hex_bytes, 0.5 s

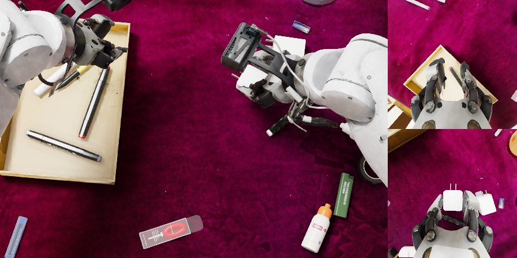R 100 833 300, -53 80 29, 48 1 88, 47. L -142 803 355, 41 84 36, 66 0 -75, 34. Camera 911, 0 97 24, 100 0 0

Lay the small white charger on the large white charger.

744B267C270C7FD929FC7800800800800800800B57
